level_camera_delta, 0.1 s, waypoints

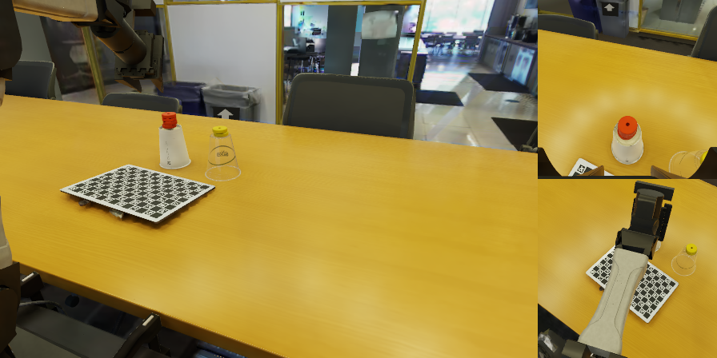R -277 146 767, 5 53 85, 100 0 -6, 50. Camera 377, 0 45 89, 100 0 0

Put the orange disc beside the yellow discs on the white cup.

R501508499500499500499
